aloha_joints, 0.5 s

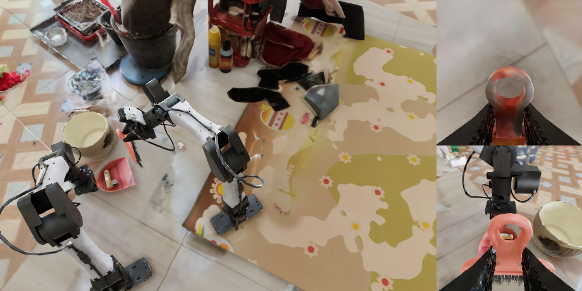R joints 12 98 83 -38 -59 -52, 369 0 253, 13 90 -42, 99 -12 4, 28. L joints -2 116 83 -57 5 -88, 370 204 33, -2 -9 -100, 100 -7 -1, 31. Camera -185 -43 1027, 42 -24 -88, -50 -87 0
[-0.036, 2.028, 1.447, -1.002, 0.086, -1.542, 0.33, 0.210, 1.714, 1.455, -0.668, -1.027, -0.904, 0.30]

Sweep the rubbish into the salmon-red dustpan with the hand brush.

[-0.095, 2.028, 1.437, -0.990, -0.016, -1.633, 0.00, -0.072, 1.934, 1.836, -1.360, -0.827, -1.406, 0.00]
